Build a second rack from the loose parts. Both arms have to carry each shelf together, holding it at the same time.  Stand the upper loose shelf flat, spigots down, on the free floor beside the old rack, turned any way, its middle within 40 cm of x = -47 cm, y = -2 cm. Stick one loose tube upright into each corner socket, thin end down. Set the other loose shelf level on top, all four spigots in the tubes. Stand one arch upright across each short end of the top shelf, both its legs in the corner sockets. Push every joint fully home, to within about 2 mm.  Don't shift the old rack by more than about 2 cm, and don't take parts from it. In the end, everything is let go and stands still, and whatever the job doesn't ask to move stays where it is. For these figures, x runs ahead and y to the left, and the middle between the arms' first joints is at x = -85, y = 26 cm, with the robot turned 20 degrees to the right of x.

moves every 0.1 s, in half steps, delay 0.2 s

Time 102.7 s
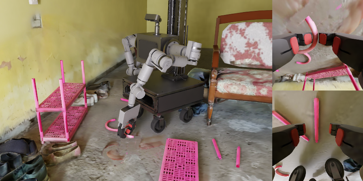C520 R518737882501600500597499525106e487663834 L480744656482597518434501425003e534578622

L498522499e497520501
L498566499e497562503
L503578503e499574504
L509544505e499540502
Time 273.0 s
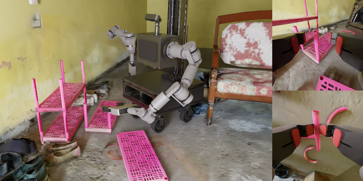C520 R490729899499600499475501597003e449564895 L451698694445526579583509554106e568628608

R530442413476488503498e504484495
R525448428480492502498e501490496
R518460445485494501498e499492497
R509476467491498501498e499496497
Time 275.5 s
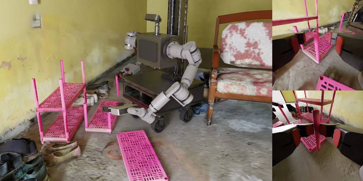C520 R451694853432539437433502574003e514586902 L451698694445526579583509554106e568628608

R536514455488498505498e533560471
R520508471493500502498e518536483
R506502487e506514494
hold
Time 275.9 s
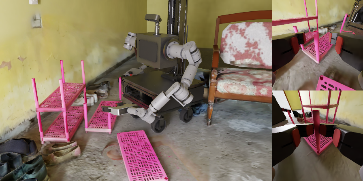C520 R459696843432529433431505572003e524600896 L451698694445526579583509554106e568628608

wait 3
R502502501497500503498
R502506501494500504498
R501506498495500503498
R501504498495500503498
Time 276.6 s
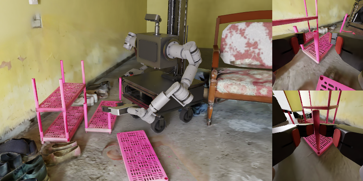C520 R460697842431527432431505572003e525603894 L451698694445526579583509554106e568628608

R500504500
R501504498497500503498
R500504500497500503498
R501504498495500503498
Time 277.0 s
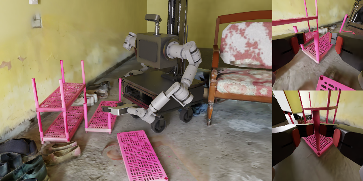C520 R459698843431524432431506572003e524610893 L451698694445526579583509554106e568628608

R500504500495500503498
R501504498495500503498
R501504498497500503498
R501504498497500503498
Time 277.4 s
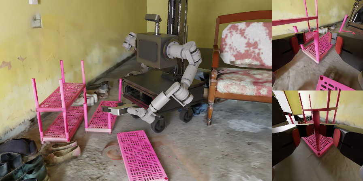C520 R460699843430520431431507572003e523616890 L451698694445526579583509554106e568628608

R500504500495500503498
Re489528488
hold
hold
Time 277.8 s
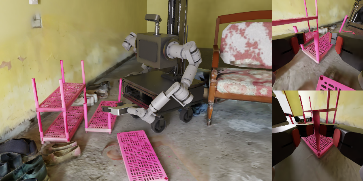C520 R460700843430517431431507572003e522622887 L451698694445526579583509554106e568628608

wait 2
R502500501
R504500501
R504500499
R504502501
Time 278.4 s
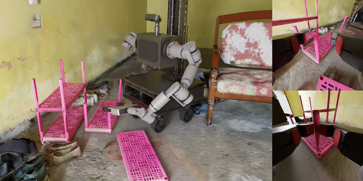C520 R460700843430517431431507572003e522624887 L451698694445526579583509554106e568628608

R504502501
R504500501
R506500500
R506500502
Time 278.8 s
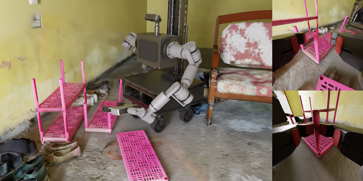C520 R461700843430517431431507572003e521625886 L451698694445526579583509554106e568628608

R504500501
R502500501
R503500499
hold
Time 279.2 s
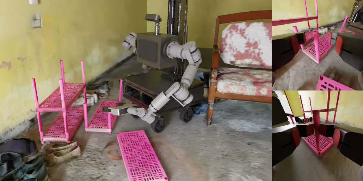C520 R462700844430517431431507572003e521626886 L451698694445526579583509554106e568628608

hold
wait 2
R498502499503500499498
R496502499505500497498
R496500501506500496498
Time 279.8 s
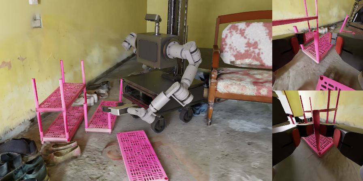C520 R462700843430517431431508572003e522625886 L451698694445526579583509554106e568628608

R495500503506500494498
R496500501506500494498
R497502501506500496498
hold
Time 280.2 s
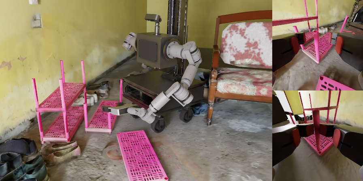C520 R462700842431522431431508572003e524616890 L451698694445526579583509554106e568628608

hold
hold
hold
R499500497
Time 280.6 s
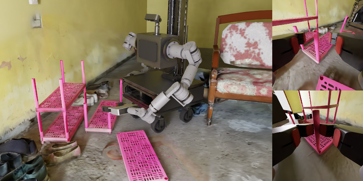C520 R462701843431524432431507572003e525612891 L451698694445526579583509554106e568628608

R499502497
R499502497
R497504497
R499502497
R500502500
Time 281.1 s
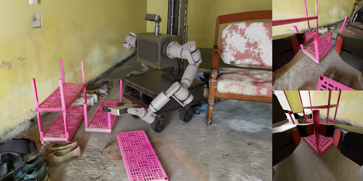C520 R461701842431525432431507572003e525612891 L451698694445526579583509554106e568628608

R500504500
R500506500
R500506500
hold
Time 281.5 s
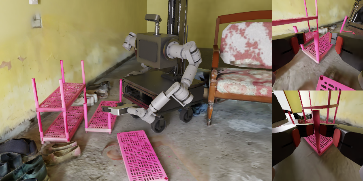C520 R460701842431524432431507572003e524613891 L451698694445526579583509554106e568628608

R500504500
R500506500
R501504498
R501504498
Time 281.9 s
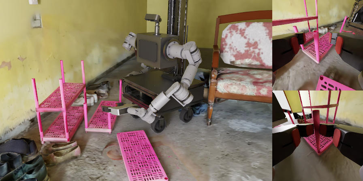C520 R460702843431524432431506572003e524614891 L451698694445526579583509554106e568628608

R500504500
R500504500
R502504501
R500506500
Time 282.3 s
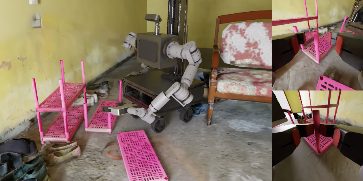C520 R460703842431524432431506572003e524615890 L451698694445526579583509554106e568628608

R500506500
R500500500
hold
hold
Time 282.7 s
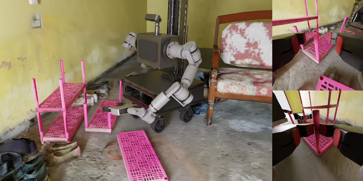C520 R460703842431523432431506572003e524616890 L451698694445526579583509554106e568628608

hold
hold
R500492500
R500482500
R501480503
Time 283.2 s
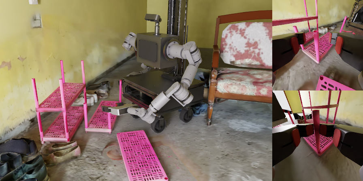C520 R460703842431523432431506572003e524615890 L451698694445526579583509554106e568628608

R499480502
R500480500
R500480500
R500488500
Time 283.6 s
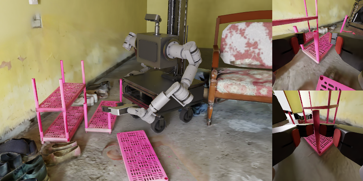C520 R461700842431524432431507572003e525611892 L451698694445526579583509554106e568628608

R499496502
hold
hold
hold
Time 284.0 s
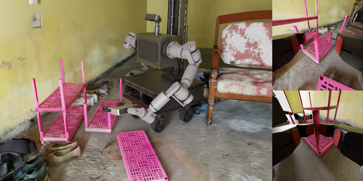C520 R461698842431524432431507572003e525608893 L451698694445526579583509554106e568628608

hold
R500502500
R502504501
R502504501
R500504500
R500504500
R502504501
R502504501
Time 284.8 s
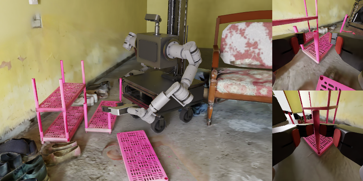C520 R460698843431524432431506572003e525609893 L451698694445526579583509554106e568628608

R502504501
R502504501
R503504499
hold
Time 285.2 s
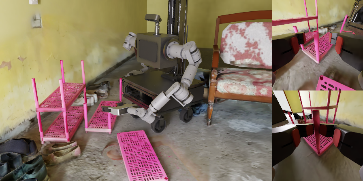C520 R460699843431524432431506572003e525610892 L451698694445526579583509554106e568628608

hold
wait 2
R500502500
R501502503
R503502503
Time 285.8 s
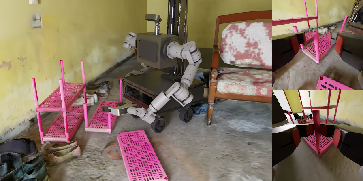C520 R461700843431524432431506572003e525611892 L451698694445526579583509554106e568628608

R503502503
R503502503
hold
hold
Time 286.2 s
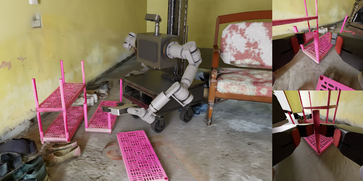C520 R461700844431524432431506572003e524612892 L451698694445526579583509554106e568628608

hold
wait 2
R499502502
R499504502
hold
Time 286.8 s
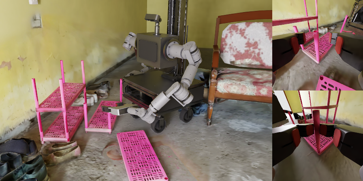C520 R461700844431524432431506572003e524612891 L451698694445526579583509554106e568628608

R500504500
R500504500
R500504500
R500504500
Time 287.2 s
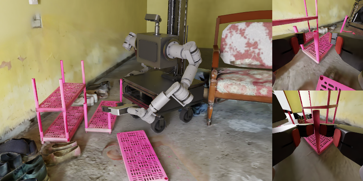C520 R461701844431524432431506572003e524613891 L451698694445526579583509554106e568628608

R500506500
R500506500
R500504500
R500504500
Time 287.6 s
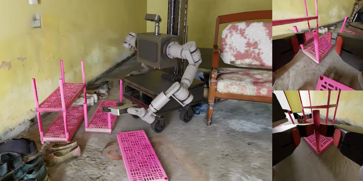C520 R461702844431524432431506572003e524615891 L451698694445526579583509554106e568628608

R500504500
R500504500
R500504500
R500506500
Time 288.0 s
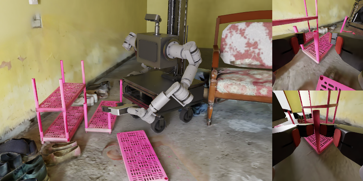C520 R461703844431524432431506572003e524616890 L451698694445526579583509554106e568628608

R500506500
R500504500
R500504500
R500504500
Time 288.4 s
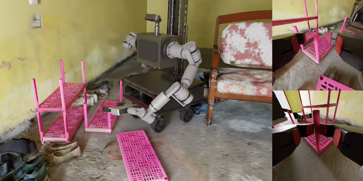C520 R461704844431524432431506572003e523617890 L451698694445526579583509554106e568628608

R498504499
R498506499
R500506500
R500504500
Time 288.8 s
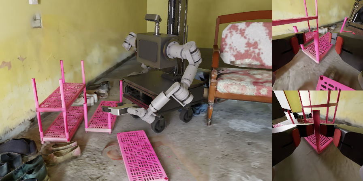C520 R461705844431524432431506572003e523618889 L451698694445526579583509554106e568628608

R500504500
R500504500
R500506500
R500506500
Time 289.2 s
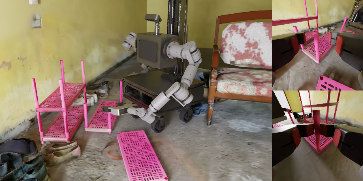C520 R461706844431524432431506572003e523620889 L451698694445526579583509554106e568628608

R500504500
R500504500
R500504500
R501504498
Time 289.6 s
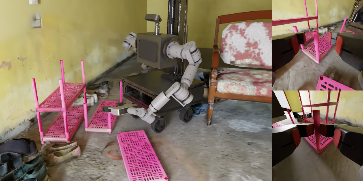C520 R461707844431524432431506572003e522621888 L451698694445526579583509554106e568628608

R500506500
R500506500
R500504500
R500504500
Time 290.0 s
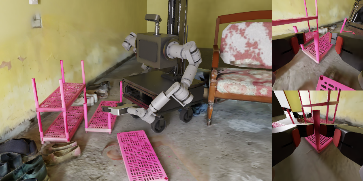C520 R461708844431524432431506572003e522623887 L451698694445526579583509554106e568628608

R500504500
R500504500
R500506500
R500500500
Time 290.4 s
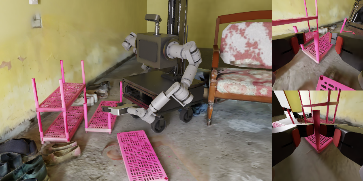C520 R461708844431524432431506572003e521624887 L451698694445526579583509554106e568628608

R500500500
R501504503
hold
R500500500500500500540
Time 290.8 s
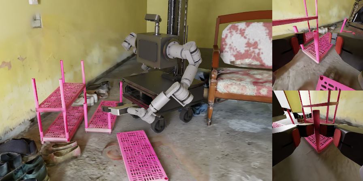C520 R461708844431523432431506572003e521625886 L451698694445526579583509554106e568628608

R500500500500500500540
R502500501500500500540
R502498501500500500540
R499500502500500500540
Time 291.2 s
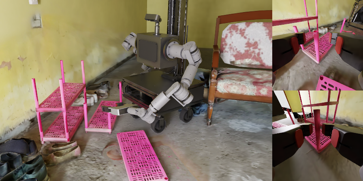C520 R461709844431524432431506572052e521625886 L451698694445526579583509554106e568628608

R500500500500500500527
R500498500500500500512
hold
R506480506
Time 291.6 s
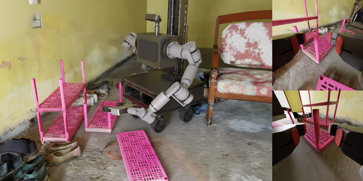C520 R461708844431524432431506572105e521625886 L451698694445526579583509554106e568628608

R513460513
R517450518
R515448518
R509470511
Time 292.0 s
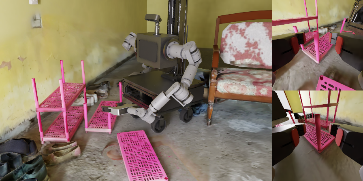C520 R464703845431524431431507572106e523620888 L451698694445526579583509554106e568628608

R503492505
hold
hold
R499500508501500498500e498490506
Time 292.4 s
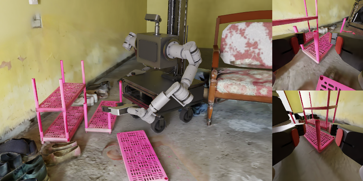C520 R466698847431524432431507572106e524613891 L451698694445526579583509554106e568628608

R495498530503500490500e492470518
R487496559506498481500e481438534
R483494583507498471500e464416545
R478492592508498463500e446396550
R475490591508500456500e428382548
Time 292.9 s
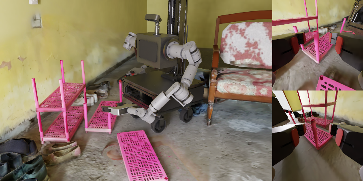C520 R464697856434533432432512572106e521604896 L451698694445526579583509554106e568628608

R474492580508500450500e407376539
R481498563508502444500e389380525
R490508543507504441500e374392512
R507520523505506439500e368414497
